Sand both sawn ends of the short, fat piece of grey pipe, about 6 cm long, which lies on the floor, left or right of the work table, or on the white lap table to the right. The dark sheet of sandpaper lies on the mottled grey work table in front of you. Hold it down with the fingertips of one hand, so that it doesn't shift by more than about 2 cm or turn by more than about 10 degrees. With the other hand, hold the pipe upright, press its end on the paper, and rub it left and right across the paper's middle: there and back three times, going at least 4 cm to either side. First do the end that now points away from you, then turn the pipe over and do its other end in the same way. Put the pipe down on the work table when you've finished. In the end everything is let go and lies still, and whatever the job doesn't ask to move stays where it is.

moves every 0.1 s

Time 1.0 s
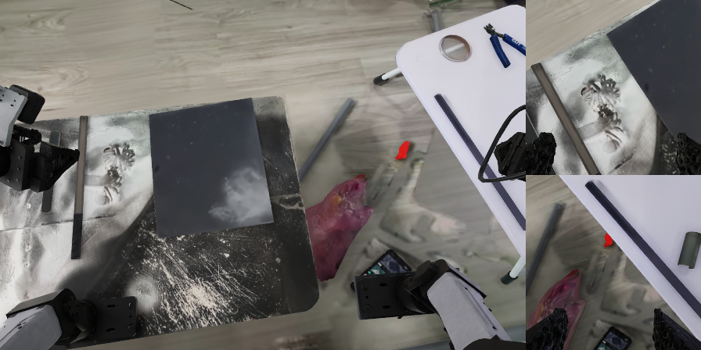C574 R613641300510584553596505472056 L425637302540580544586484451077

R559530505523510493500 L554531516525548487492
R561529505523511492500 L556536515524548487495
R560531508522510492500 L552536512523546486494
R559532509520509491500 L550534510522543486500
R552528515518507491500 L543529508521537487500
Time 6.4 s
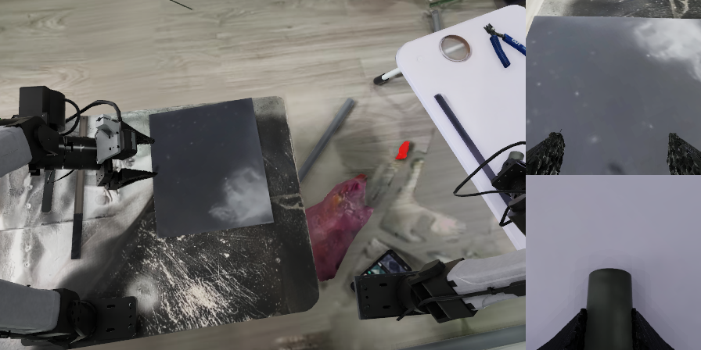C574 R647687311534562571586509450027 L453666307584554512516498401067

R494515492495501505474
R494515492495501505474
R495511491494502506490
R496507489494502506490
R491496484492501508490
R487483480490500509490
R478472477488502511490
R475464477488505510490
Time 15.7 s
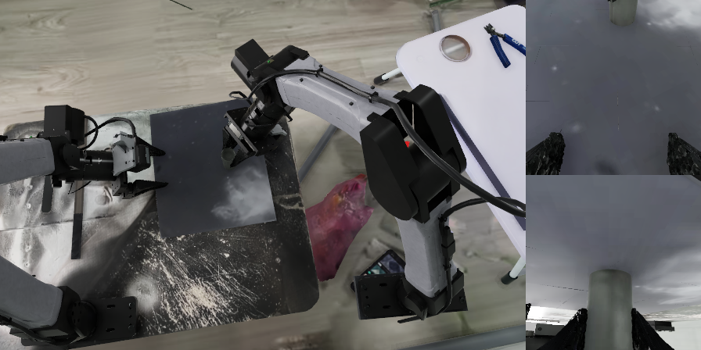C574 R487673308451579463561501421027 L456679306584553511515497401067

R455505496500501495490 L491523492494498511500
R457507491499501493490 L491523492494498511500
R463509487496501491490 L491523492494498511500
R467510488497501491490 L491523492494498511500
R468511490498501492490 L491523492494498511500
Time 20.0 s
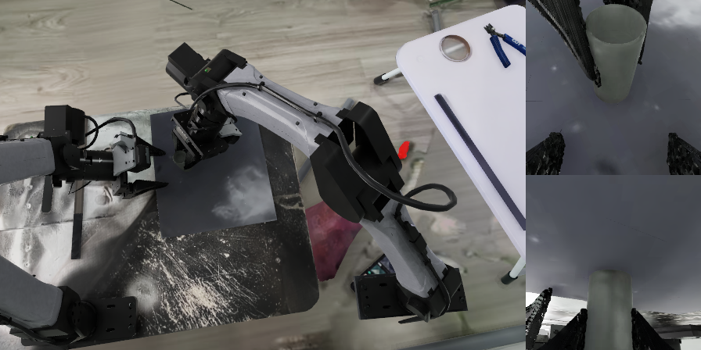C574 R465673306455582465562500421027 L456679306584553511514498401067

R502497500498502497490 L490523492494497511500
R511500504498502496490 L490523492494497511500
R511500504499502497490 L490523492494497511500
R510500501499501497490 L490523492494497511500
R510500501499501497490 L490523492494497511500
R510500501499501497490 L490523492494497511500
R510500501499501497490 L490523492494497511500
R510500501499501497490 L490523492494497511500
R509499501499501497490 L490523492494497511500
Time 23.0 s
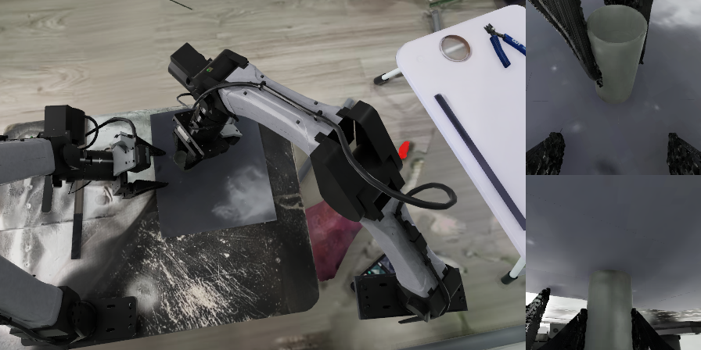C574 R467673306454580463562499421027 L456679306584553511514498401067

R540498506502499497490 L490523492494497511500
R548499506503499496490 L490523492494497511500
R551499506504498497490 L490523492494497511500
R553499507505498497490 L490523492494497511500
R551499508506498498490 L490523492494497511500
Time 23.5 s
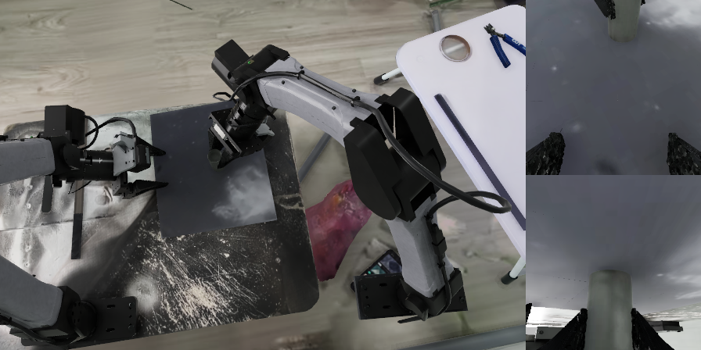C574 R484672307454580461561498421027 L456679306584553511514498401067

R549499506505498497490 L490523492494497511500
R548499504504499496490 L490523492494497511500
R535498503503499495490 L490523492494497511500
R525498502503499495490 L490523492494497511500
R484492502503499501490 L490523492494497511500
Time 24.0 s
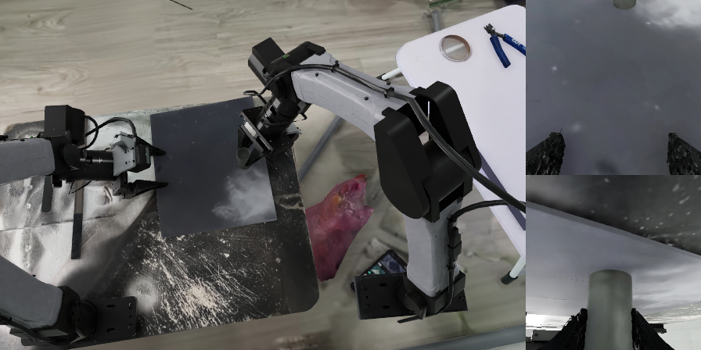C574 R496673308453580462561497420027 L456679306584553511514498401067

R450485503504501508490 L490523492494497511500
R436485503504501507490 L490523492494497511500
R427487501504500507490 L490523492494497511500
R435490495500501503490 L490523492494497511500
R446492493497502499490 L490523492494497511500
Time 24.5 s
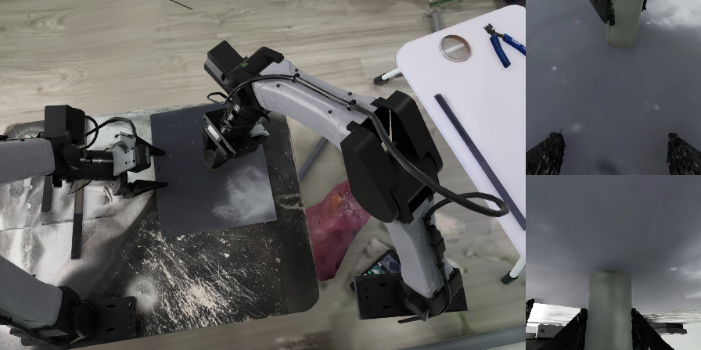C574 R478672307454581463562500421027 L456679306584553511514498401067

R452492495498502498490 L490523492494497511500
R455493494499501498490 L490523492494497511500
R466492494 L490523492494497511500
R476492495500500500490 L490523492494497511500
R510497504502500499490 L490523492494497511500
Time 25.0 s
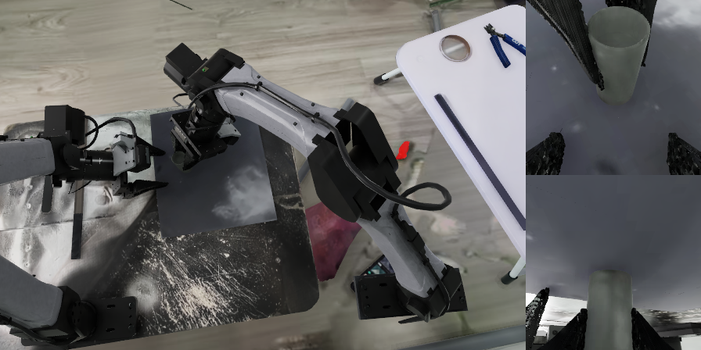C574 R465673306456582464562498421027 L456679306584553511514498401067

R536502513504499498490 L490523492494497511500
R551501510504498499490 L490523492494497511500
R560500509503498498490 L490523492494497511500
R559500509504498498490 L490523492494497511500
R555499507505497499490 L490523492494497511500
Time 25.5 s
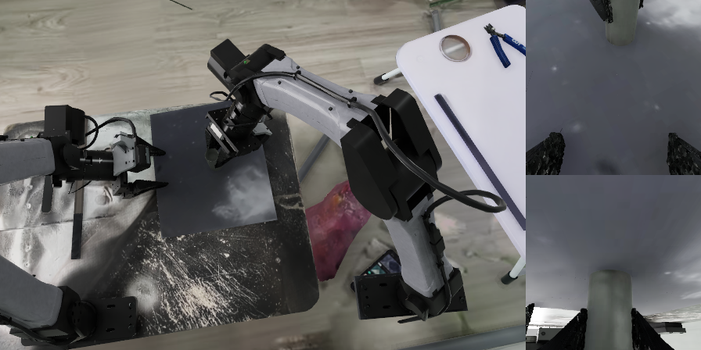C574 R483673307454580462561498421027 L456679306584553511514498401067

R552499505504498498490 L490523492494497511500
R552499503503499496490 L490523492494497511500
R538498503503499496490 L490523492494497511500
R527498501503499495490 L490523492494497511500
R485492502504499502490 L490523492494497511500
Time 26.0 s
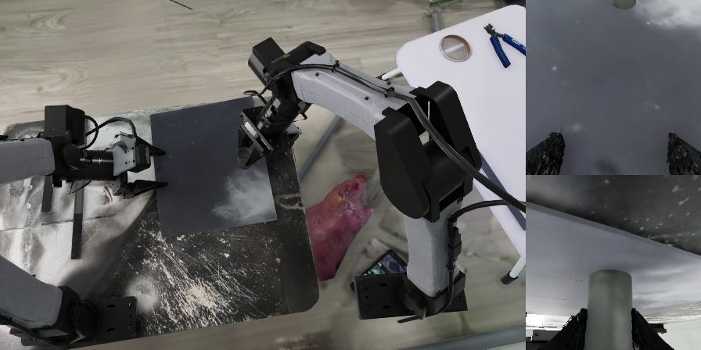C574 R496673308453580462560497420027 L456679306584553511514498401067

R450485503504501508490 L490523492494497511500
R435485502504501507490 L490523492494497511500
R426487501504500507490 L490523492494497511500
R436490495500501502490 L490523492494497511500
R447492493497502498490 L490523492494497511500
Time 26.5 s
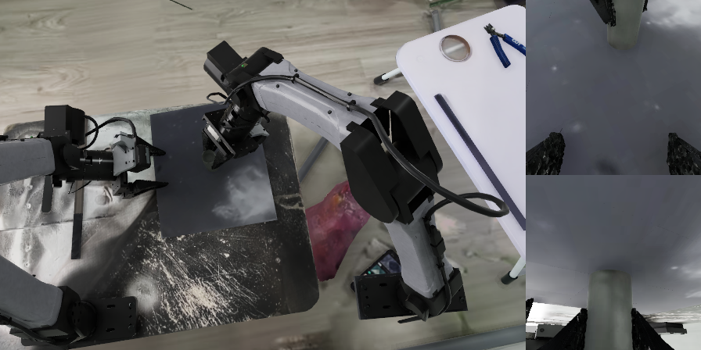C574 R477672306454581463562500421027 L456679306584553511514498401067

R452492495498502498490 L490523492494497511500
R455493494499501498490 L490523492494497511500
R466493494 L490523492494497511500
R476492496500500500490 L490523492494497511500
R510497504502500499490 L490523492494497511500
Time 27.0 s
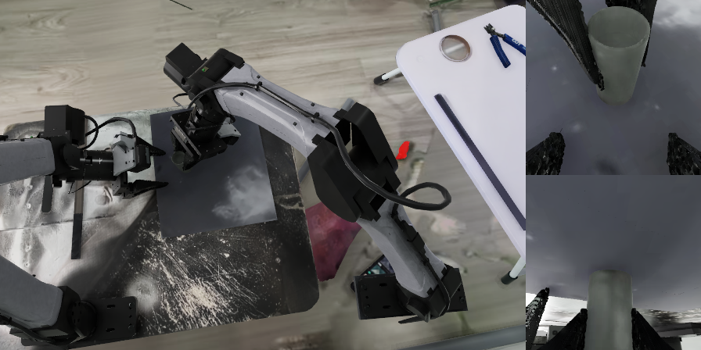C574 R465673306456582464562498421027 L456679306584553511514498401067

R536502513504499498490 L490523492494497511500
R551501510504498499490 L490523492494497511500
R560500509503498498490 L490523492494497511500
R559499509504498498490 L490523492494497511500
R555499507505497499490 L490523492494497511500
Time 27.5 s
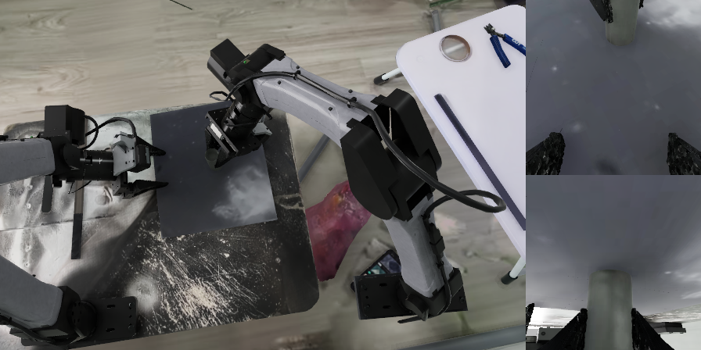C574 R483672307454580462561497421027 L456679306584553511514498401067

R553499505504498498490 L490523492494497511500
R551499503503499497490 L490523492494497511500
R538499503503499496490 L490523492494497511500
R527499502503499495490 L490523492494497511500
R506498502504498498490 L490523492494497511500
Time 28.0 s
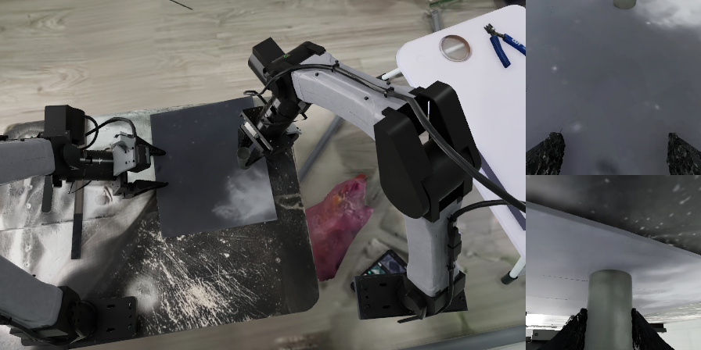C574 R496673308453580462561497420027 L456679306584553511514498401067

R493496502505498500490 L490523492494497511500
R493496502505499500490 L490523492494497511500
R493496503505499500490 L490523492494497511500
R494496504504499500490 L490523492494497511500
R494495504504499500490 L490523492494497511500
R494495504504499500490 L490523492494497511500
R494495504504499500490 L490523492494497511500
R494495504504499500490 L490523492494497511500
R494495504504499500490 L490523492494497511500
R494495504504499500490 L490523492494497511500
R494496504504500501490 L490523492494497511500
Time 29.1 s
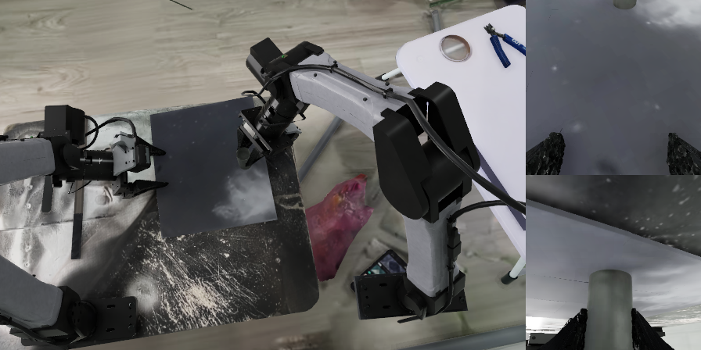C574 R496673308455581463561497421027 L456679306584553511514498401067

R495496504503500502490 L490523492494497511500
R495496504503500503490 L490523492494497511500
R495496504503500503490 L490523492494497511500
R496487504504499505490 L490523492494497511500
R498478504505499508490 L490523492494497511500
R498470502507498506490 L490523492494497511500
R498464500509497505490 L490523492494497511500
R497467498508497505490 L490523491494497511500
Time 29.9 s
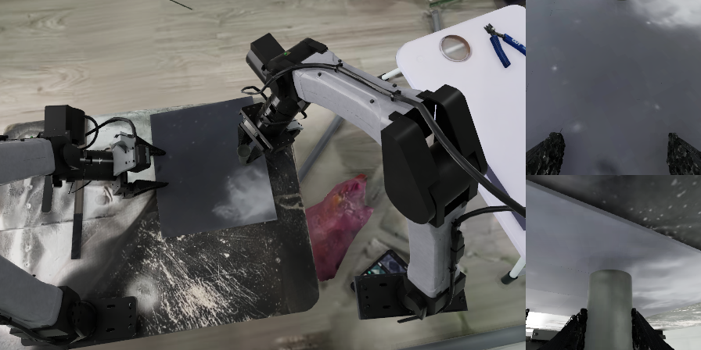C574 R497670309456583467562502421027 L456679306584553511514498401067

R496473497505497505490 L490523492494497511500
R496480495502497505490 L490523492494497511500
R497484495500498505490 L490523492494497511500
R497484495500498505490 L490523491494497511500
R497484496500498505490 L490523492494497511500
R496483496500498505490 L490523492494497511500
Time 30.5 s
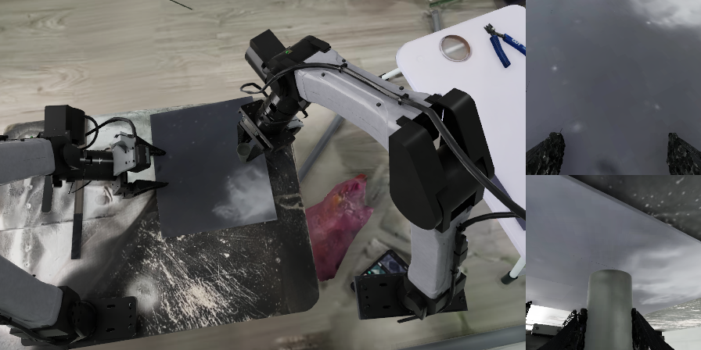C574 R497668309457584469562503422027 L456679306584553511514498401067

R496483496500498505490 L490523491494497511500
R496483496501498506490 L490523491494497511500
R495483497501498506490 L490523491494497511500
R495483497501498506490 L490523491494497511500
R495483497501498506490 L490523492494497511500
R495483497501498506490 L490523492494497511500
R495483497501498506490 L490523492494497511500
R495484497501498506490 L490523492494497511500
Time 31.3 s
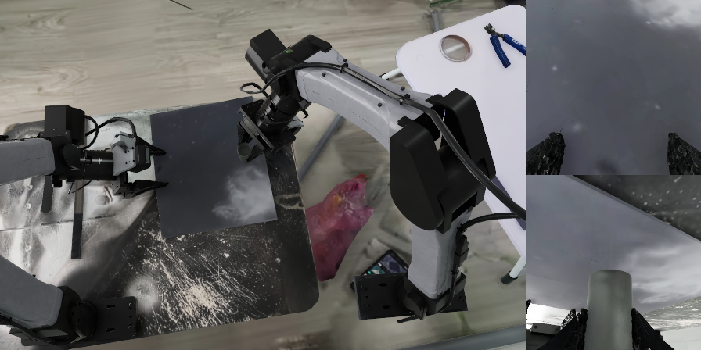C574 R497667309456584469563504422027 L456679306584553511514498401067

R496486497500499505490 L490523492494497511500
R496491497499499504490 L490523491494497511500
R497496496498500503490 L490523492494497511500
R498497497498500502490 L490523491494497511500
R498497497 L490523491494497511500
R498497497 L490523491494497511500
R498497497 L490523492494497511500
R498497497 L490523492494497511500
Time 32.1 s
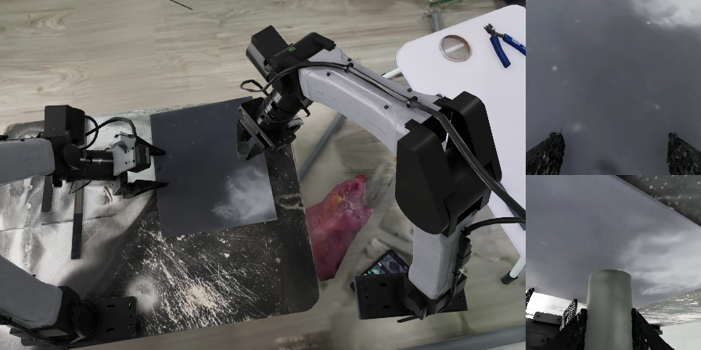C574 R496665309454583469563506423027 L456679306584553511514498401067

R498497498 L490523491494497511500
R498498498 L490523491494497511500
R499498499 L490523492494497511500
L490523491494497511500
L490523492494497511500
R500501496505497499490 L490523492494497511500
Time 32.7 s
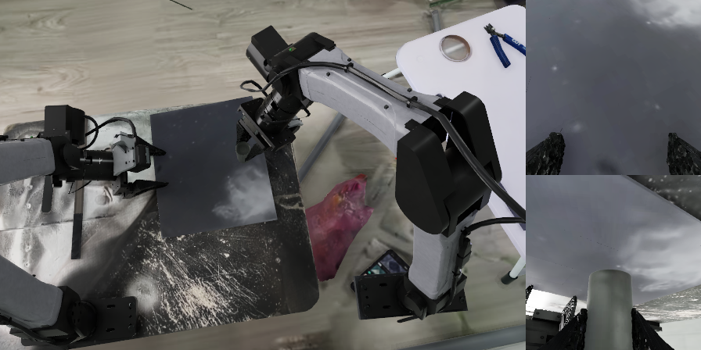C574 R496664308454583468563506423027 L456679306584553511514498401067

R501503491509495497490 L490523492494497511500
R501506481521488494490 L490523492494497511500
R500510478532483491490 L490523491494497511500
R498512477541479490490 L490523491493497511500
R496512483546478490490 L490523491493497511500
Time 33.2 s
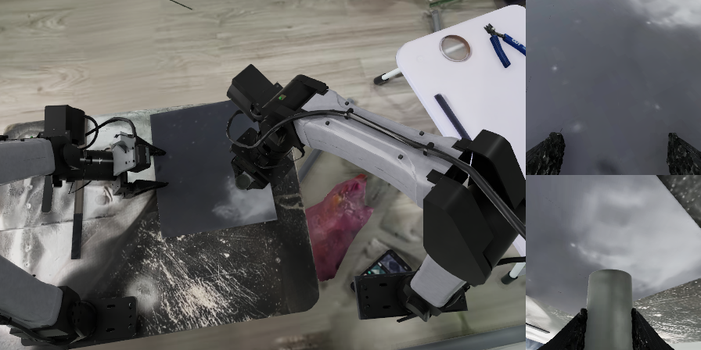C574 R497665292467592480580516442027 L456679306584553511514498401067

R497511489549479490490 L490523491494497511500
R496510493551480490490 L490523491494497511500
R495507494552481491490 L490523491493497511500
R493503495552481492490 L490523491493497511500
R493499494552482493490 L490523491494497511500
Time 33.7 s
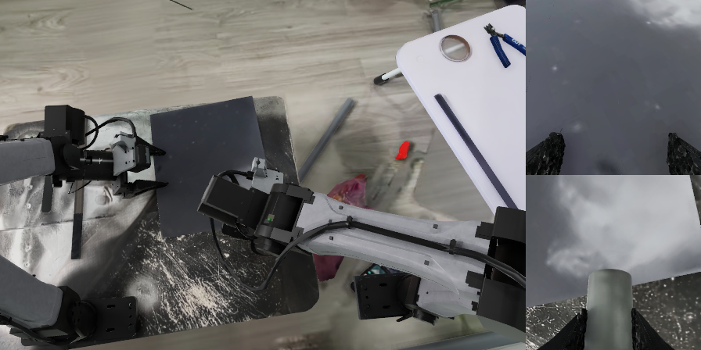C574 R498670274480596520596523487027 L456679306584553511514498401067

R492495494552483494490 L490523491494497511500
R491496490551483495490 L490523491493497511500
R490497487549482495490 L490523491493497511500
R489501489544484497490 L490523491493497511500
R489509492540486497490 L490523491494497511500
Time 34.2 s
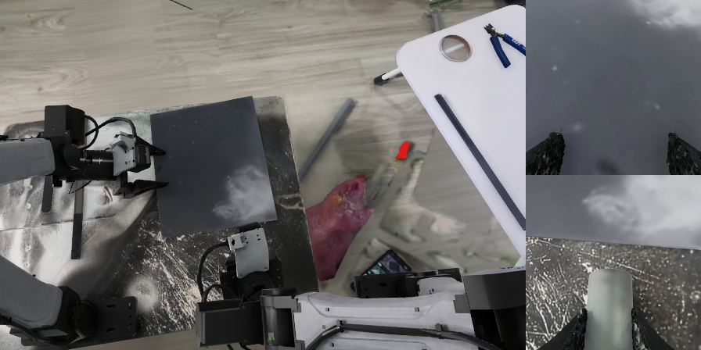C574 R496673259473579556595511529027 L456679306584553511514498401067

R494518503532491498490 L490523491494497511500
R496521510526494499490 L490523491493497511500
R497517514520497501490 L490523491493497511500
R497514514516499502490 L490523491494497511500
R497509512513500502490 L490523491494497511500
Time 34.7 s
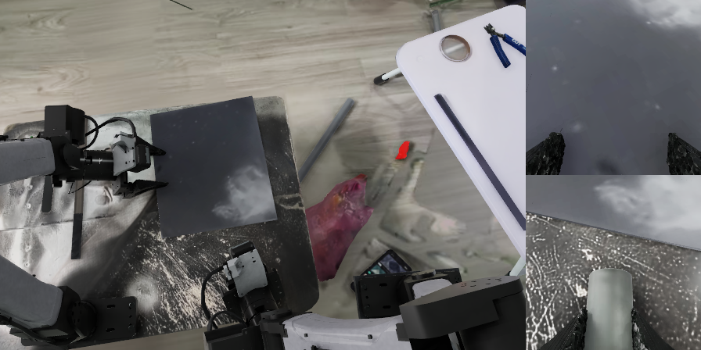C574 R496680258470567568592501540027 L456679306584553511514498401067

R499510510510501501490 L490523491494497511500
R503511508506502498490 L490523491493497511500
R507512505503502497490 L490523491493497511500
R507512505502502497530 L490523491494497511500
R506511505503502497530 L490523491494497511500
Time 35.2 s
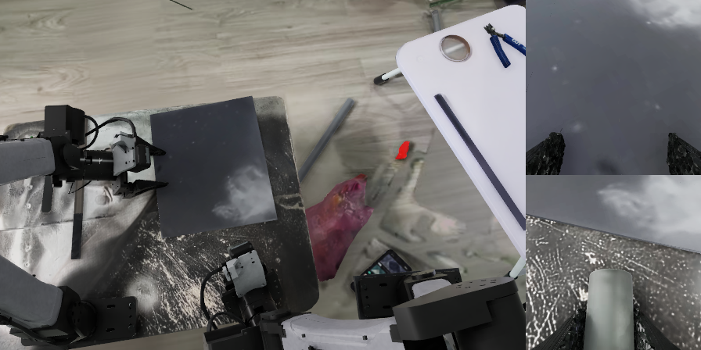C574 R496680259469566568591501540044 L456679306584553511514498401067

R506511505503502497524 L490523491493497511500
R506509507504502497500 L490523491493497511500
R505509507504502498500 L490523491493497511500
R505508507505502498500 L490523491493497511500
R506506507501502495500 L490523491493497511500
R507504506497502493500 L490523491493497511500
R513500501484500485500 L490523491493497511500
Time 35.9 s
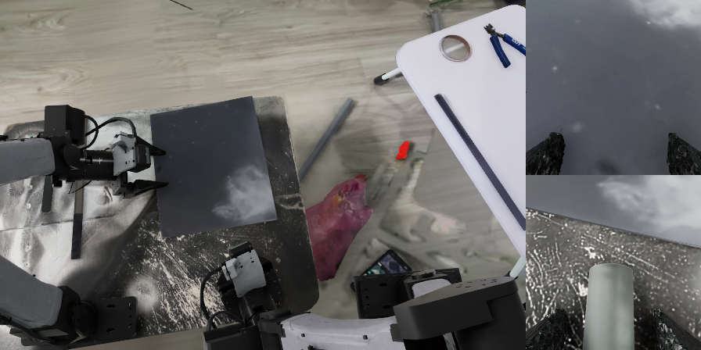C574 R496680258471570566591500540056 L456679306584553511514498401067

R519497495472498478500 L490523491494497511500
R521496492463497475500 L490523491493497511500
R518496488458497475500 L490523491493497511500
R515499488457497477500 L490523491493497511500
R514500487457498478500 L490523491494497511500
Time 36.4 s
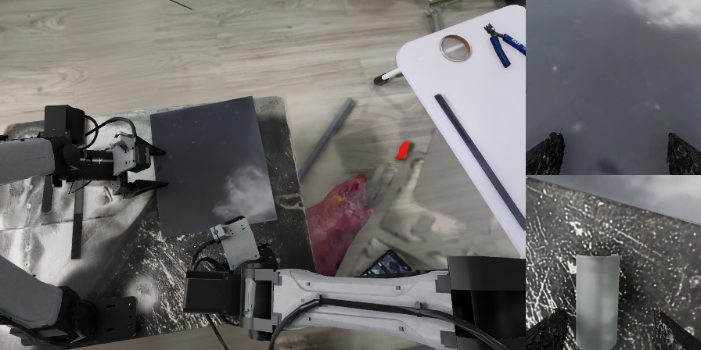C574 R499675257490596524591500540056 L456679306584553511514498401067

R513502488458498478500 L490523491494497511500
R514505489457498477500 L490523491493497511500
R511507492459498479500 L490523491493497511500
R507506495461499482500 L490523491493497511500
R504512498467500485500 L490523491493497511500
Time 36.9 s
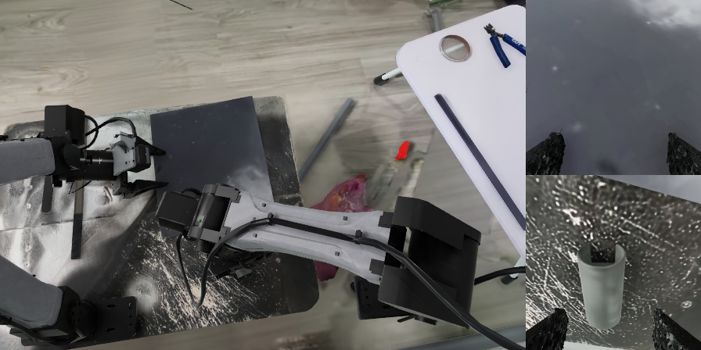C574 R497673258508597476592502539056 L456679306584553511514498401067

R503518500472500487500 L490523491493497511500
R505521499481500489500 L490523491493497511500
R506521498488499492500 L490523491493497511500
R506519498493499494500 L490523491493497511500
R505518500496500495500 L490523491493497511500
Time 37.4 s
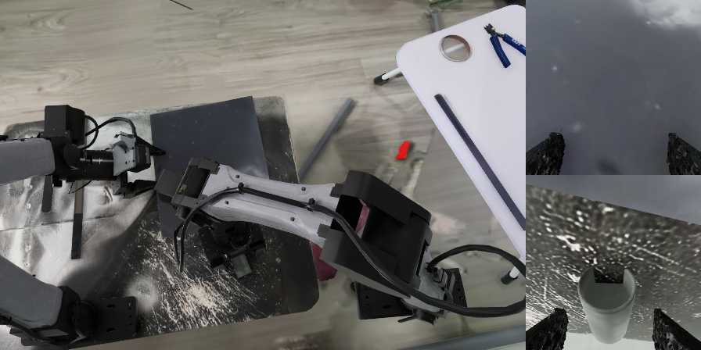C574 R496676258514590458592504538056 L456679306584553511514498401067

R504518504500500495500 L490523491494497511500
R503517507503500495500 L490523491493497511500
R503517507503500496500 L490523491493497511500
R503517507503500496500 L490523491493497511500
R503517508503500496500 L490523491493497511500
R503517508503500496500 L490523491493497511500
R503516508503500496500 L490523491493497511500
R503516508503500496500 L490523491493497511500
R503516508503500496500 L490523491493497511500
R503516508503500496500 L490523491493497511500
R503516508503500496500 L490523491493497511500
R503515506502500496500 L490523491493497511500
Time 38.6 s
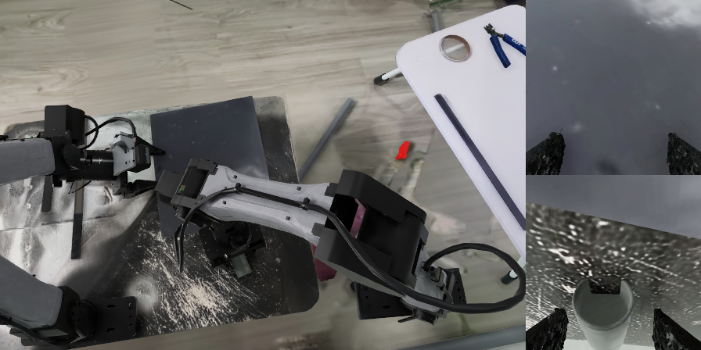C574 R497678259515590459592502539056 L456679306584553511514498401067

R502511505502501497500 L490523491493497511500
R500507503 L490523491493497511500
R500507503 L490523491493497511500
R500507503 L490523491493497511500
R500507503 L490523491493497511500
R500507503 L490523491493497511500
R500507503 L490523491493497511500
R500507503 L490523491493497511500
R500506503500500499460 L490523491493497511500
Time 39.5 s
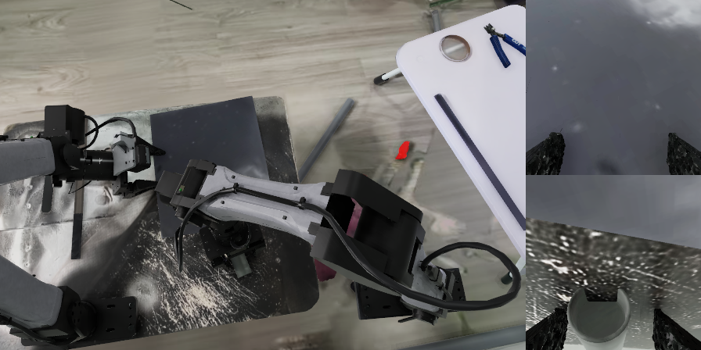C574 R497679259516590459592501538046 L456679306584553511514498401067

R500506502500500499460 L490523491493497511500
R500506502500500499464 L490523491493497511500
R500505503501500499474 L490523491493497511500
R500505502501500499474 L490523491493497511500
R500505502501500500474 L490523491493497511500
R502498502500500499490 L490523491493497511500
R503491501 L490523491493497511500
R505477506503500498490 L490523491493497511500
